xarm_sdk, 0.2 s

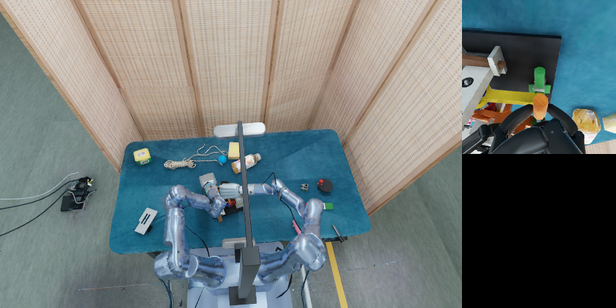R 434 43 99, 28 7 -96, -25 97 -1, 11, tips -27 101 105, -49 110 130, -52 87 95, -55 85 65, -70 83 53. L 455 102 82, 1 -51 -86, 96 24 -13, 16, tips 19 102 110, 43 112 136, 38 76 82, 48 74 63, 62 70 51. Camera -181 36 1406, 54 -2 -84, -6 -100 -1
right.set_servo_cartesian([433.6, 42.6, 99.1, -179.6, 16.9, -165.7])
right.set_gripper_position(99)
right.move_thumb(-27.3, 100.8, 104.5)
right.move_index(-49.5, 110.3, 129.8)
right.move_middle(-52.4, 86.8, 94.9)
right.move_ring(-55.1, 84.6, 64.8)
right.move_little(-70.4, 82.7, 53.1)
left.set_servo_cartesian([454.7, 102.3, 81.9, -171.5, 29.3, 108.4])
left.set_gripper_position(137)
left.move_thumb(18.5, 102.0, 109.6)
left.move_index(43.5, 111.9, 135.5)
left.move_middle(38.2, 75.8, 82.4)
left.move_ring(48.3, 74.5, 63.2)
left.move_little(62.4, 70.3, 51.2)

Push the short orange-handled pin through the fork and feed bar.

right.set_servo_cartesian([433.6, 42.5, 99.0, -179.5, 16.9, -165.6])
right.set_gripper_position(0)
right.move_thumb(-27.6, 100.7, 105.1)
right.move_index(-49.3, 109.6, 129.4)
left.set_servo_cartesian([454.9, 98.8, 81.9, -171.5, 29.2, 108.4])
left.set_gripper_position(0)
left.move_index(43.3, 111.1, 135.2)
left.move_little(62.3, 70.3, 51.1)
